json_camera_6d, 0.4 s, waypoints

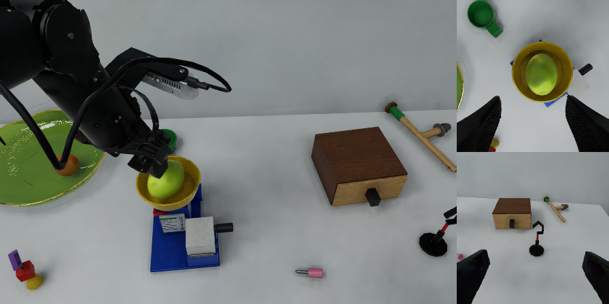R 320 147 394, -4 -49 87, 100 -8 0, 100. L -117 6 497, 17 47 87, 85 38 -37, 66. Camera 540, -3 -69 -72
{"right": {"position": [0.320, 0.147, 0.394], "rotation": [-0.069, -0.870, -0.488, 0.997, -0.081, 0.005], "gripper": 0.100}, "left": {"position": [-0.117, 0.006, 0.497], "rotation": [0.499, -0.797, 0.340, 0.851, 0.376, -0.368], "gripper": 0.066}}

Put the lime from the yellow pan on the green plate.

{"right": {"position": [0.320, 0.147, 0.394], "rotation": [-0.069, -0.870, -0.488, 0.997, -0.081, 0.004], "gripper": 0.100}, "left": {"position": [-0.101, 0.006, 0.511], "rotation": [0.532, -0.765, 0.362, 0.830, 0.388, -0.401], "gripper": 0.066}}
